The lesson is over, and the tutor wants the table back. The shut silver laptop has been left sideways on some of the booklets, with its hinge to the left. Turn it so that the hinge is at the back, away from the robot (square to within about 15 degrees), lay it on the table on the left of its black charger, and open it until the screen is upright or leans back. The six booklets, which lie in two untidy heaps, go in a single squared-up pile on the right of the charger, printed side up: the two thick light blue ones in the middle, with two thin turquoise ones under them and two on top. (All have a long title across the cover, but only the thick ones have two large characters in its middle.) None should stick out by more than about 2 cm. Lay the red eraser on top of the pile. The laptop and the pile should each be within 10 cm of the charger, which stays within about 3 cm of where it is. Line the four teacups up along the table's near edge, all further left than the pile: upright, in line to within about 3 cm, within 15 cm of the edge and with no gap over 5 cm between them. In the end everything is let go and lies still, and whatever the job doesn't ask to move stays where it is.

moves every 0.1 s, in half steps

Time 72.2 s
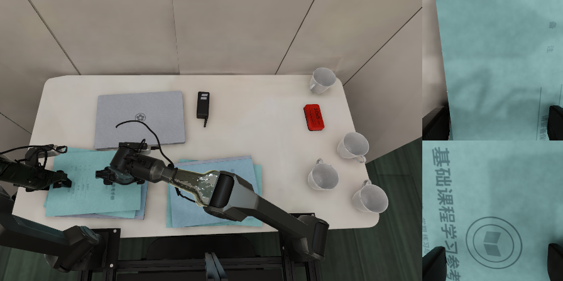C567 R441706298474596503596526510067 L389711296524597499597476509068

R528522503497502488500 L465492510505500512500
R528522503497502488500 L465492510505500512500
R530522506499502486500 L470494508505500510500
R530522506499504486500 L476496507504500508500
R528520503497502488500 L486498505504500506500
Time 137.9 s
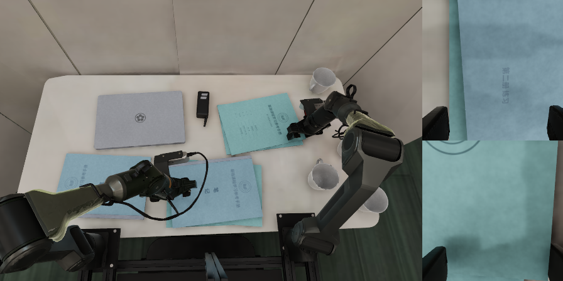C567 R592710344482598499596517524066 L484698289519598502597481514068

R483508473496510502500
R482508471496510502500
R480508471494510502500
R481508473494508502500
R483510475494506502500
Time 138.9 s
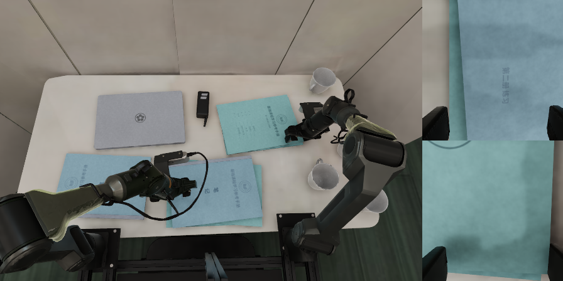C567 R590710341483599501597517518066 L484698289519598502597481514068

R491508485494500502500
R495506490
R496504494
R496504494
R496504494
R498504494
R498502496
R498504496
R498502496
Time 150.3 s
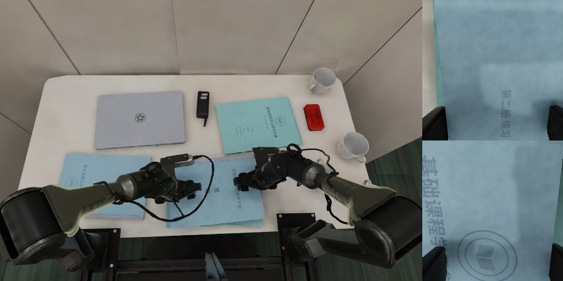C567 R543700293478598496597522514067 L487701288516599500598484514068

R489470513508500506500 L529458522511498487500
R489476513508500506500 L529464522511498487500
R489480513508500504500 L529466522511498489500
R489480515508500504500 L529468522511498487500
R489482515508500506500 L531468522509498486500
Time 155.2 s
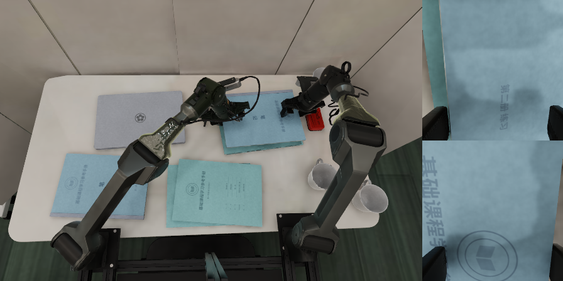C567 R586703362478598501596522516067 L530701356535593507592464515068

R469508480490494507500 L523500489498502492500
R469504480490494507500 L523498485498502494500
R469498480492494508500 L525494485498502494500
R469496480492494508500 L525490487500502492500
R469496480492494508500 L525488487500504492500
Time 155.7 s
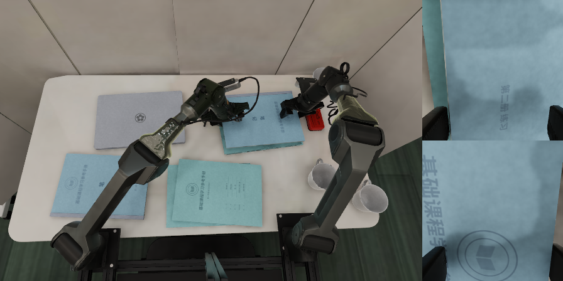C567 R586704362478597500596522516067 L530703356535593507592464516068

R469496480492494508500 L525490487500504492500
R471496482494494508500 L523486487500504494500
R471496482494494508500 L523486487500504494500
R471496482494494508500 L523486489500502492500
R471496482494496508500 L523488489500502492500
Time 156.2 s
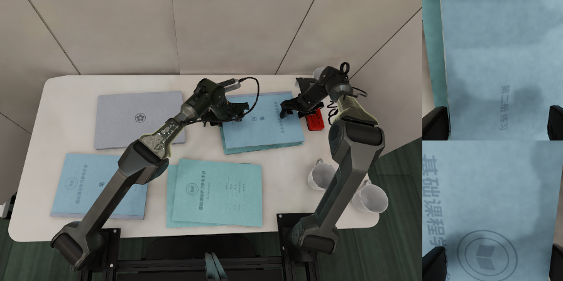C567 R586704362478597499596522517067 L530703356535593506592464516068

R471496482492496508500 L523488489500502494500
R473496485494496506500 L523486491502502494500
R473496485494496506500 L523484491502502492500
R473496487494496506500 L522486493502504492500
R473496487494496506500 L522486493502502492500
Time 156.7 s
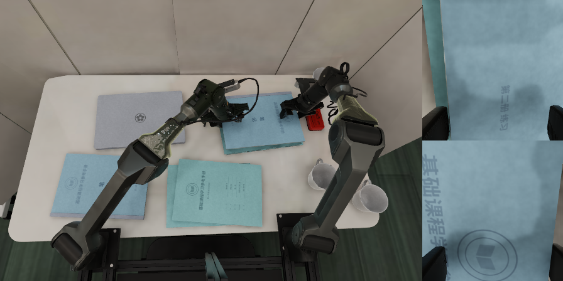C567 R585704362477597499596523517067 L530703355535594506592465516068

R473496487494496506500 L522484493502502492500
R473496487494496506500 L522484493502504492500
R473496487494496506500 L524484493502504492500
R473496487494496506500 L524484495504502492500
R473496487494496506500 L522484495502502492500
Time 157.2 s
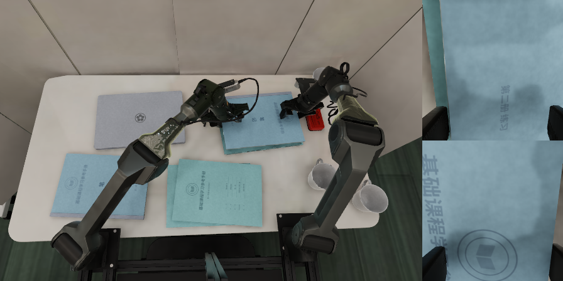C567 R585704362477597499596523517067 L529703355535594505592465516068

R473496487494496506500 L524484493502502492500
R473496487494496506500 L524484493502502492500
R473500487494496506500 L524488491502502492500
R473506487494494506500 L525492489504500492500
R473512487494492506500 L525498487504498492500
R473518487494492506500 L527502487504498492500
R475520489496492506500 L525500489504500492500
R476520491496494506500 L524498493504500492500
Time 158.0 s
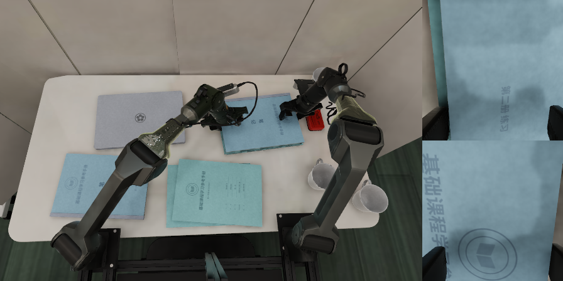C567 R585706361477597497595523519067 L529707354535594506592465518068

R476516491496496506500 L522492495504500492500
R478512491496498506500 L522486495504502492500
R479508489496498504500 L522482495504502492500
R479508489496498504500 L522482495504502494500
R479508489496498506500 L522482497502502494500
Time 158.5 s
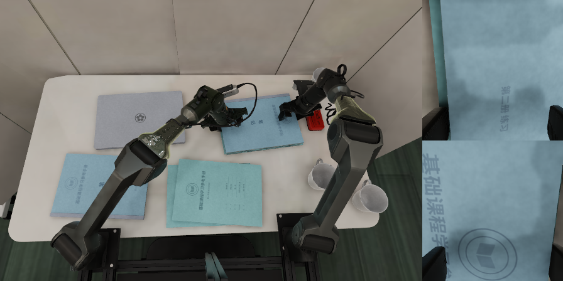C567 R585707361477597498595523519067 L529708354535594506592465519068

R479506489496498506500 L522482495502502494500
R477506489496498506500 L522482495504502494500
R477506489494498506500 L522484495504502494500
R477506487494498506500 L522484495504502494500
R477506487496498506500 L522484495504502494500
R477506489496498506500 L522484495504502494500
R477504489496496506500 L522484495504502494500
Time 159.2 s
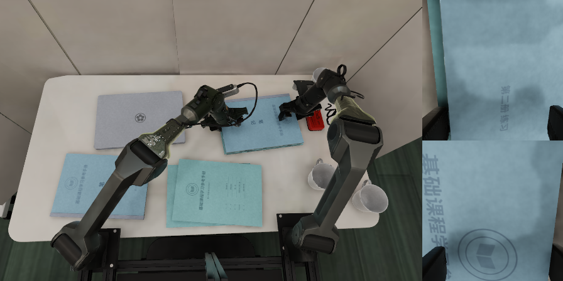C567 R585708361477597498595523519067 L530708354535594506592465518068

R477504489494496506500 L522484495504502494500
R477504489494496506500 L522484495504502494500
R477504489494498506500 L522484495504502494500
R477502487496498506500 L522484495504502494500
R477502489496496506500 L520484495504502494500
R487500489496498504500 L510488497502502496500
R498496492498500502500 L500494500500500498500
R508496494 L490492497
R518494497 L480490497
R524490499 L478486497
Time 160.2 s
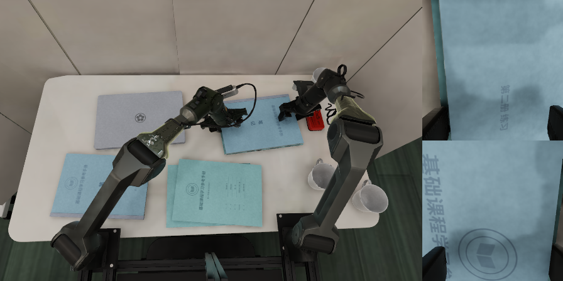C567 R585707361476597496595525520067 L529707353536593506591463519068

R530486502 L474484499
R532476502 L472474501
R532466502504504496500 L470468500498500506500
R534458502508506494500 L468464500496500508500
R538450504513506491500 L462474494491500512500
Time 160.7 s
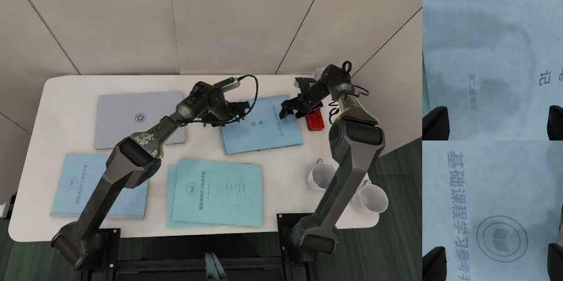C567 R584701361473596497594527520067 L531696354543590511588456516068

R509464480509508490500 L427496474487502517500
R480482455504510492500 L396514460487504521500
R444496431502512492500 L359526440489508523500
R422498424506514492500 L333532435489508521500
R410496417506516492500 L321532430491508522500
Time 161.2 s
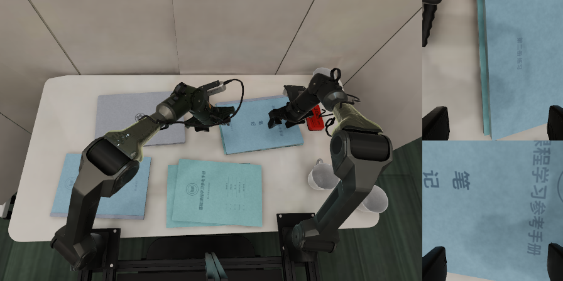C567 R569697346474596495595527519067 L514691344538592508591461514068

R406496417508518492500 L322528426491510520500
R402496421508518494500 L322528422491510520500
R400498423508518494500 L324528419489512519500
R395498432508516494500 L324532419487510517500
R389500438508516494500 L324534417487510517500
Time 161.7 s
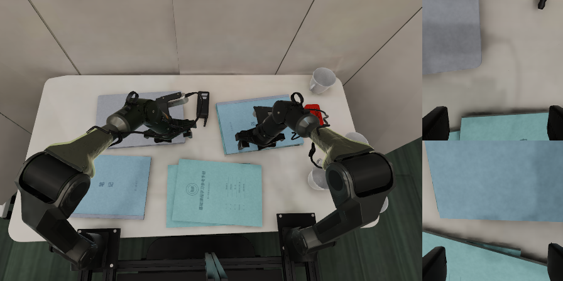C567 R541696324475597495596526512067 L483690332533594508594466509068

R385502450508516494500 L324540417485510515500
R380506458508516496500 L326542417485510513500
R374506467510514497500 L328542415485510513500
R367510475510514497500 L330542413483510511500
R363510483510512499500 L332542411483510511500
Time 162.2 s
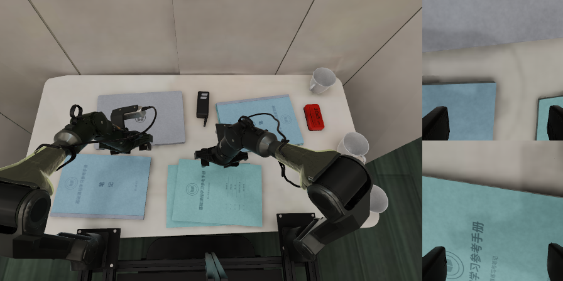C567 R511696309477597496597523507067 L450693323528596509596471506068

R359510484510512499500 L337540407481512509500
R357510484510512501500 L343540400480512507500
R355510482510512501500 L345540396480514505500
R357512482508514498500 L350538392478514503500
R357512482506512498500 L356536390478516501500
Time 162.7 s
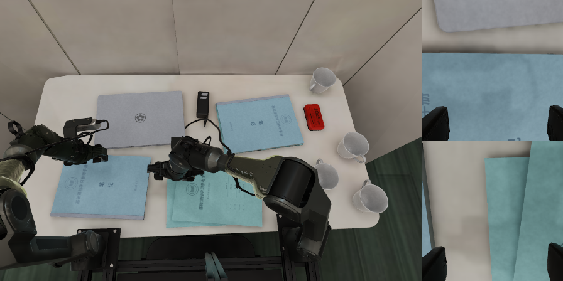C567 R477698298477597498597523503067 L416696314521597511598478504068

R363512485506512498500 L366536391476516499500
R367510487508512498500 L376538391476514497500
R400508501508510498500 L409532409476512493500
R431508514508510498500 L442528423478512491500
R470506532508508498500 L481522437481510487500
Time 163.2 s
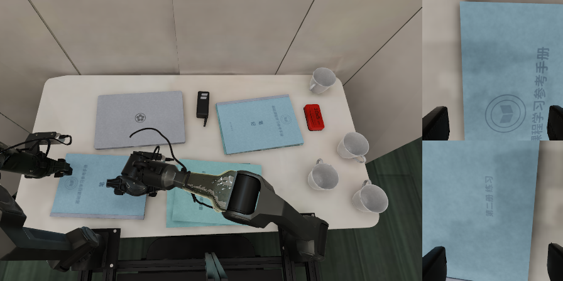C567 R453700287478598498598522501067 L391700304516598509599484500068

R492504542510508501500 L505520446481508485500
R501502548510506501500 L519518451481506485500
R503502548510506501500 L523518453481504485500
R503502548510506501500 L523518453481504485500
R503504548510506501500 L523518453481504485500
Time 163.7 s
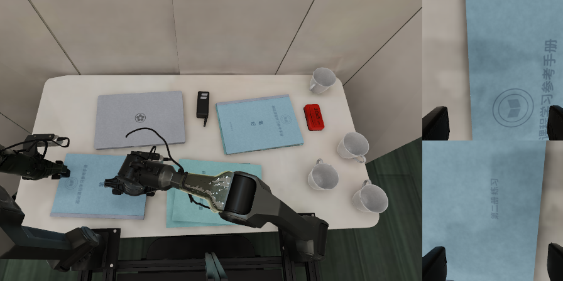C567 R452700288479598499598521501067 L390700302517598506599483499068

R502502538508506502500 L520514459483504485500
R501500528506504502500 L518510469489502489500
R499500516 L513506481492502494500
R498500506 L509504490
L504502496
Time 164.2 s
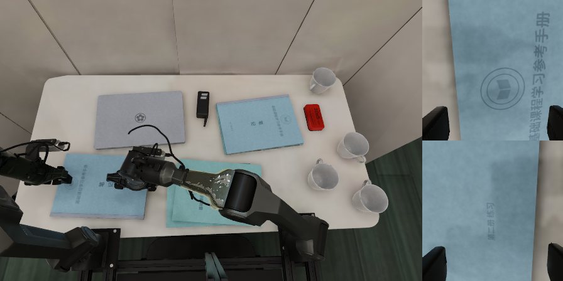C567 R453700292479598502598521499067 L393702298522598500598478499068

hold
hold
hold
hold
hold
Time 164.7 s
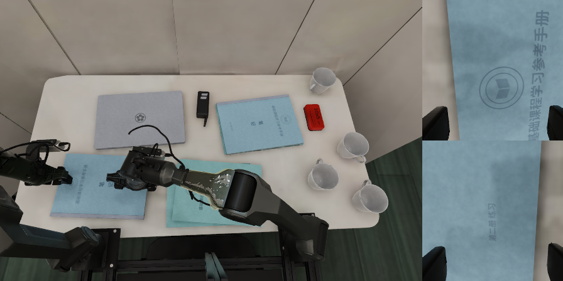C567 R453701292479598503598521499067 L393702297522598500598478499068

hold
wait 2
R498510502 L500512500
R498524502 L502526500
R496538504 L500538502
R498550504 L498544506
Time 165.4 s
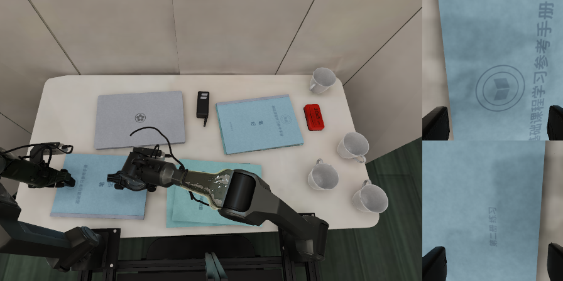C567 R452703293478597503598522499067 L394705296524597498597476499068

R498548502 L498538508
R500538502 L498530508
R500528500 L497522510
R500522500 L495516510
R502516500 L495510510
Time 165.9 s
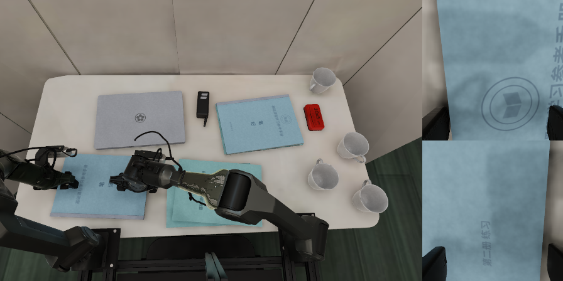C567 R452709293478598503598522499067 L394712296523597498597477499068

R502512500 L498504508
R502510500 L498502508
R502508500 L498502508
R502508500 L498502508
R502508500 L498502508
R502508502 L498502508
R500504502 L498502506
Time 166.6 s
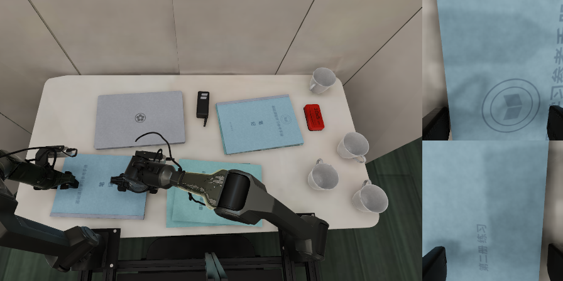C567 R452711293479598503598521499067 L394712296523597499597477499068

L500502506
L500502504
hold
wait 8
R500500500
R496500500 L502500502
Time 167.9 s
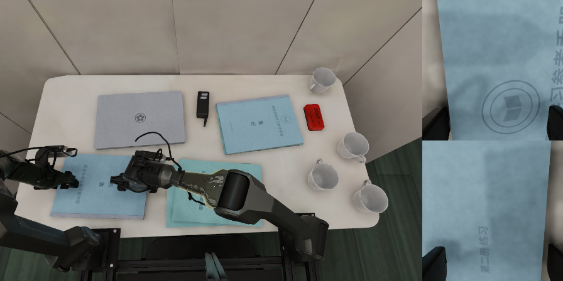C567 R452711293478598503598522499067 L394712297523597499597477499068

R496500500
R494500498 L504500502
R490500497 L510500501
R486500497500500502500 L516500499498500498500
R484498497 L520502497496500496500
